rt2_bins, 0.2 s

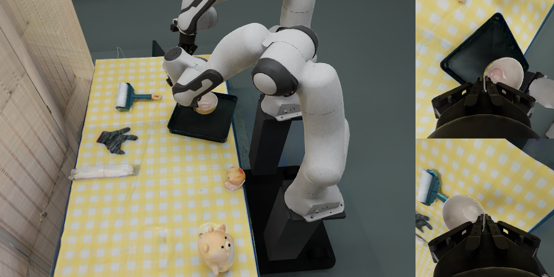R 429 -469 142, 19 13 -97, -82 -53 -23, 5. L 396 -174 126, -20 -14 -97, -83 -50 25, 6. Camera 417 801 1142, -5 -61 -79, -100 8 0

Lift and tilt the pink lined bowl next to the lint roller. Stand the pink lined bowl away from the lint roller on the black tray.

0 128 128 128 128 128 129 255 128 128 128 128 127 128 255
